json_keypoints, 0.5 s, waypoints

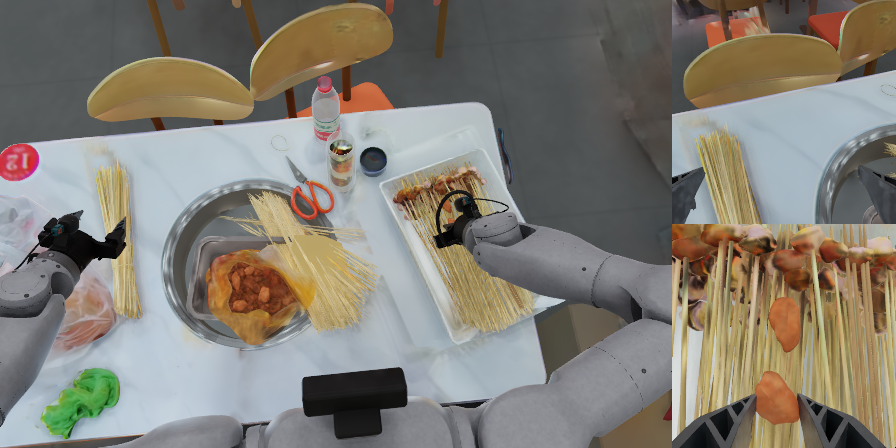R 436 -263 83, 49 7 -87, 26 -96 7, 20. L 457 430 233, 79 -20 -58, -25 -97 -2, 83. Camera 9 17 1285, 35 -2 -94, -10 -100 -1
{"right": {"points": [376.5, -271.6, 187.0, 430.4, -243.5, 81.5, 440.9, -282.3, 84.3]}, "left": {"points": [361.9, 453.8, 302.1, 443.8, 380.6, 231.7, 470.0, 479.7, 233.6]}}

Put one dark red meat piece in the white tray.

{"right": {"points": [381.5, -276.3, 177.0, 435.3, -250.0, 71.4, 445.0, -284.9, 73.9]}, "left": {"points": [361.8, 453.6, 301.8, 443.7, 380.4, 231.4, 469.9, 479.6, 233.3]}}
